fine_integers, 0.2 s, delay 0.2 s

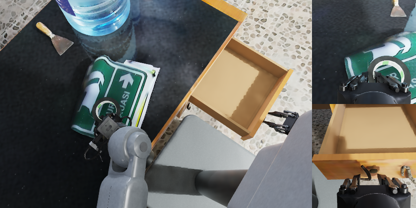R -10 -337 273, 67 0 -75, 0 -100 0, 44. L 497 86 466, 64 -4 -77, -5 -100 0, 16. Camera 243 110 1247, 16 -22 -96, -81 -58 0
-1043,-33707,27340,29314,-21,11173,4354,49706,8598,46597,29356,-779,10607,1562

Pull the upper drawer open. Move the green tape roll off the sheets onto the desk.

-1489,-32887,33169,29435,1152,11782,4508,51445,20284,47042,29680,600,10722,19
